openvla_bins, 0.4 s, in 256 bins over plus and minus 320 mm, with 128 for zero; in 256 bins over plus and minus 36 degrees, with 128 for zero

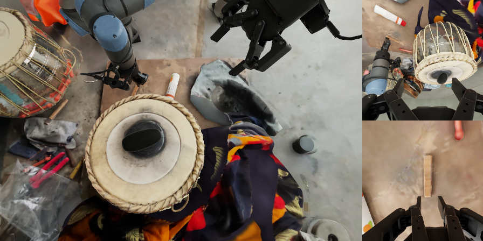R -191 -156 771, -4 23 97, -95 -30 3, 32. L 83 -129 382, -61 47 64, 34 88 -32, 84. Camera 755, 1 -35 -94

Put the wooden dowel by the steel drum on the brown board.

120 139 122 128 127 128 93 128 128 128 128 128 128 245
